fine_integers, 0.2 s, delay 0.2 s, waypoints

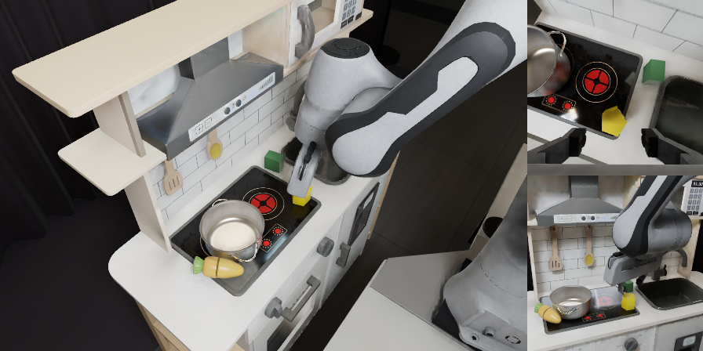R 393 73 401, 13 4 -99, 33 -94 0, 61. Camera 116 538 953, 44 -53 -72, -77 -63 -1
39315,7263,40149,-30680,-5237,-2165,6083

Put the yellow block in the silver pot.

39671,7310,36265,-30693,-5186,-2104,6226
